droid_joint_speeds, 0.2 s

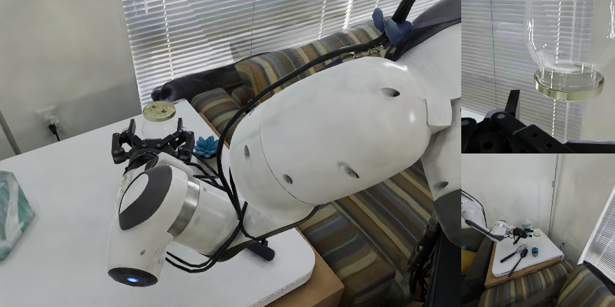R joints 37 73 -27 -74 -75 111 140, 767 -12 170, 47 -88 0, 88 47 0, 88. Camera 352 489 683, 33 -65 -69, -89 -45 0

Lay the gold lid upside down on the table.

[-0.05, 0.03, -0.02, 0.04, -0.02, 0.05, 0.00, 0.00]
